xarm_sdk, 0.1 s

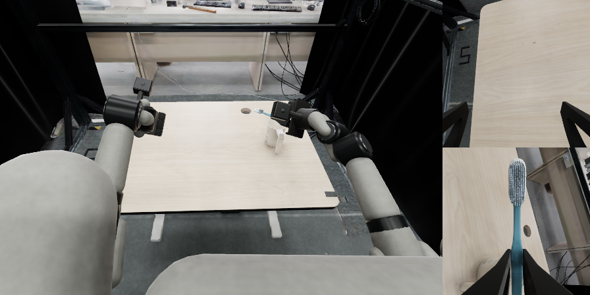R 606 -106 211, 68 58 -45, 66 -22 72, 11. L 584 302 203, 72 18 -67, 1 -97 -26, 89. Base. Camera 63 61 627, 70 0 -72, 1 -100 1
right.set_servo_cartesian([606.0, -106.1, 211.1, 121.8, -31.7, 112.0])
right.set_gripper_position(106)
left.set_servo_cartesian([583.6, 301.5, 203.1, -159.0, -44.0, -14.6])
left.set_gripper_position(845)
base.move(0.0, 0.0, 0.0)

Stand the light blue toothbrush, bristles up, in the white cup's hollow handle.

right.set_servo_cartesian([612.7, -119.6, 222.0, 119.5, -38.7, 110.5])
right.set_gripper_position(0)
